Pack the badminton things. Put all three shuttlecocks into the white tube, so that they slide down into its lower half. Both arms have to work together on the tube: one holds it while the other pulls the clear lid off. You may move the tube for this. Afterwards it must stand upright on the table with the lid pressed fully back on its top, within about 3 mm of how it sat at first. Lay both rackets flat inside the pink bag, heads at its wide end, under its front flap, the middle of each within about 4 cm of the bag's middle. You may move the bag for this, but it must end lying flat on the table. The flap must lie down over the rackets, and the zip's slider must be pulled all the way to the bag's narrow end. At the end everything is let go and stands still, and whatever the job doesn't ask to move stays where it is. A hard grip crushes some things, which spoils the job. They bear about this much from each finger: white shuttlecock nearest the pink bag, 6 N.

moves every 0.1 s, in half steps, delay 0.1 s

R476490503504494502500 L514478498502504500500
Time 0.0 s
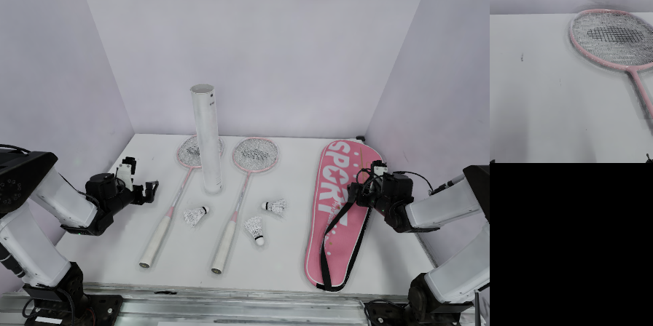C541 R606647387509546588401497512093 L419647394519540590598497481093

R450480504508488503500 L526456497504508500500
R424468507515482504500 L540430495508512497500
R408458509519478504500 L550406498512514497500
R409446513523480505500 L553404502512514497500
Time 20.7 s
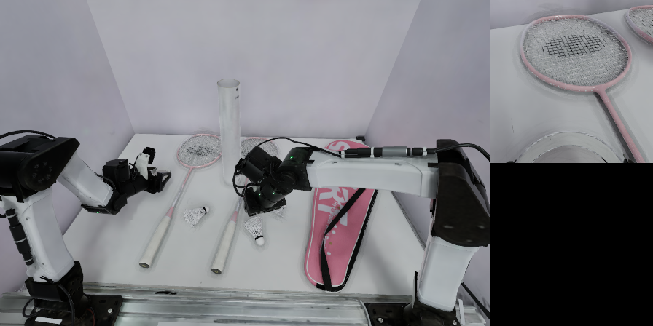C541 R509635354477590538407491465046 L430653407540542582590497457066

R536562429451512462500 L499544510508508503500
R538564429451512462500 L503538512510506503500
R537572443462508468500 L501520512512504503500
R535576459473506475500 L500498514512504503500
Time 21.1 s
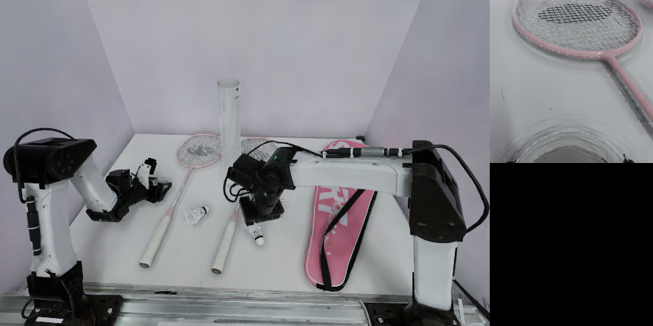C541 R510643347489597520405495470046 L430662407542541581589496455066

R529558474483504480500 L499492510508504503522
R530548480488502481500 L499492510506502503522
R524538485490500483500 L497494508505502505515
R524534485490500485500 L497496508505502505500
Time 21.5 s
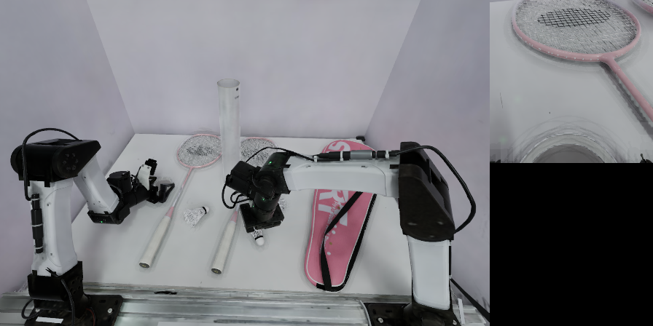C541 R511646345491598517404496472046 L430661407543540581589497455087

R525534487492500485500 L497498506
R525534487492500485500 L498500504
R523530487492500485500 L500474500
R519520490495500489500 L504446498
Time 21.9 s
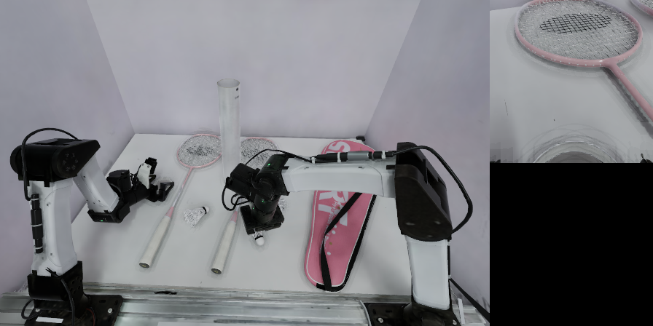C541 R512649345494599515404498472046 L429660409542539582589500454087

R515508492497500492500 L526436479483502508500
R511498495 L546428464472502515500
R506496497 L562454446456500521500
R502494500 L571494433443500527500
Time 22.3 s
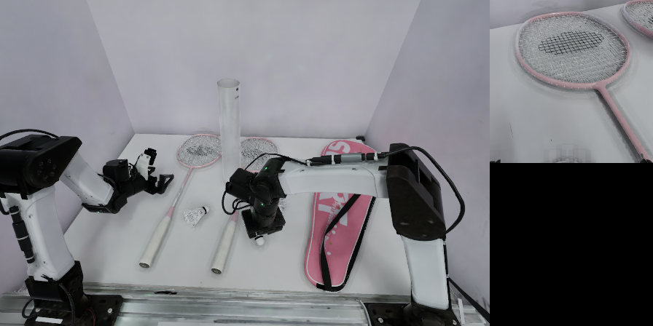C541 R514651344497599513404501472046 L435645407543542580587502452087

R500494500 L559530424431496532500
R500494502 L547546418426492535500
R498494502 L542540414428490537495
R498494502 L540528413432490536495
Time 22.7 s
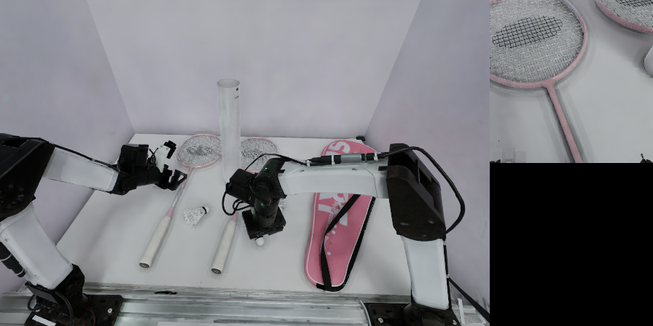C541 R514651343498599512404501472046 L449645400539565565585501447086

R498494502 L538518411434488536495
R498494504 L533512407434488538495
R498494504 L531512406436488540495
R498494504 L528522402433488542495
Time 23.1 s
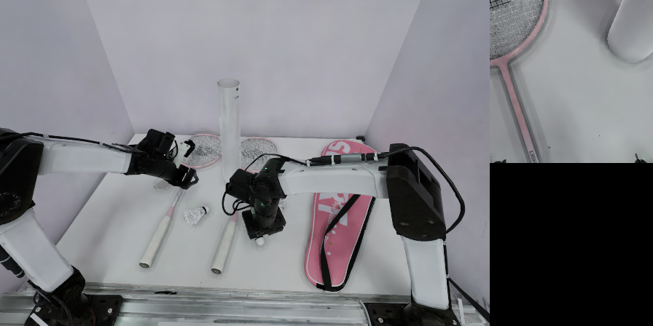C541 R514651343498599512404501472046 L460640392531582548584500445078

R498494504 L524532396431490545495
R498494504 L518530397433490544495
R498494502 L500524413448490536495
R498494502 L492520418454490536495
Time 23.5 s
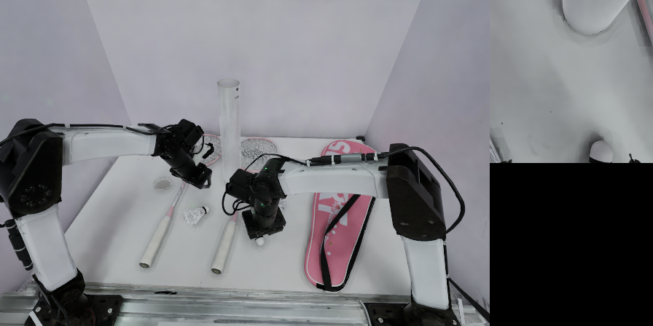C541 R514651343498599513404501472046 L471641383520595525583497444071

R498494502 L487518425460490533495
R498496502 L496512434461492531495
R498496502 L493512442469492526495
R498496502 L482520450477492523495
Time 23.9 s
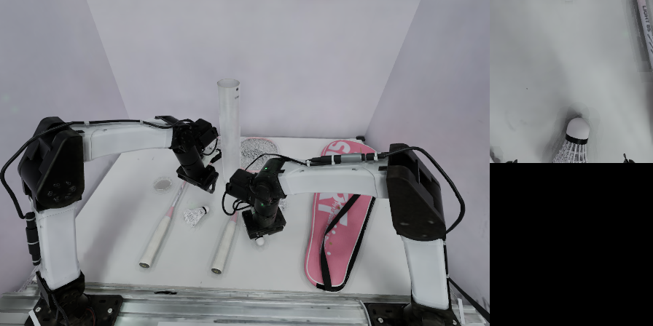C541 R514651343498599513404502472046 L474642378511599512584497446064

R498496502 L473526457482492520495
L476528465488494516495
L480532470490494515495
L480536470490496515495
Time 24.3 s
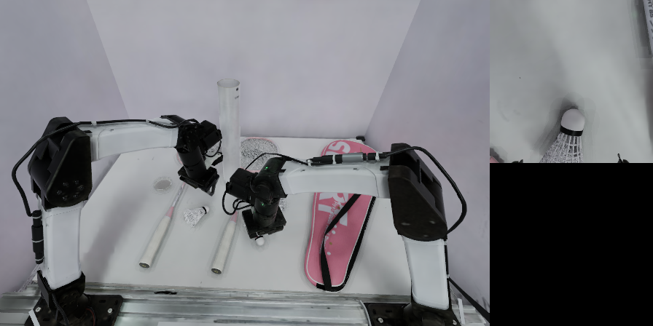C541 R514650343497599513404501472046 L473643376508599509585498447058

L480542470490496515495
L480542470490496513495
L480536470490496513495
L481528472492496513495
